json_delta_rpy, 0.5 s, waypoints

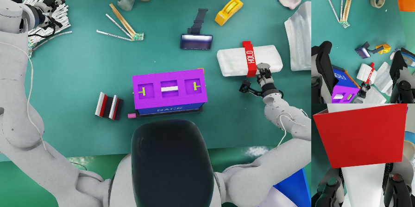R 490 -522 77, 94 7 -34, 34 2 94, 44. L 641 337 435, 53 -31 -79, 65 -45 62, 70. Camera 147 17 1279, 16 -1 -99, -6 -100 0

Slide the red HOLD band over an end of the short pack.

{"right": {"position": {"x": -2.1, "y": -1.9, "z": -4.0}, "rotation": {"roll": -0.3, "pitch": 0.0, "yaw": -0.3}, "grip": 0.87}, "left": {"position": {"x": 0.1, "y": 0.0, "z": 1.0}, "rotation": {"roll": 0.7, "pitch": 0.0, "yaw": 0.6}}}
